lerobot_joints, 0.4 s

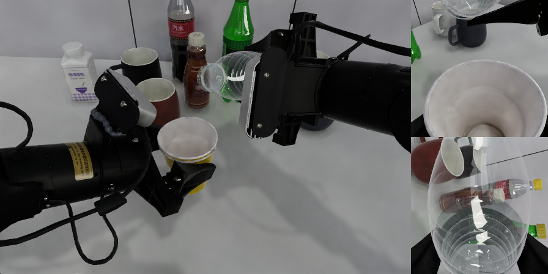R joints 34 73 -40 2 -8 -76, 326 -86 198, 77 53 -36, 45 -4 89, 60. L joints -52 82 -33 0 -22 3, 244 -7 131, 55 -74 -40, -80 -60 0, 65. Camera 0 -28 398, 72 0 -70, 2 -100 2
{"right_j1.pos": 33.6, "right_j2.pos": 73.5, "right_j3.pos": -40.2, "right_j4.pos": 2.2, "right_j5.pos": -8.3, "right_j6.pos": -76.3, "right_grip.pos": 60, "left_j1.pos": -51.9, "left_j2.pos": 82.1, "left_j3.pos": -32.9, "left_j4.pos": -0.5, "left_j5.pos": -21.7, "left_j6.pos": 3.3, "left_grip.pos": 65}

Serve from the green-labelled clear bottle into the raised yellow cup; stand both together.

{"right_j1.pos": 34.7, "right_j2.pos": 76.6, "right_j3.pos": -43.0, "right_j4.pos": 1.8, "right_j5.pos": -9.7, "right_j6.pos": -89.8, "right_grip.pos": 53, "left_j1.pos": -52.0, "left_j2.pos": 82.1, "left_j3.pos": -33.0, "left_j4.pos": -1.0, "left_j5.pos": -21.8, "left_j6.pos": 3.3, "left_grip.pos": 59}
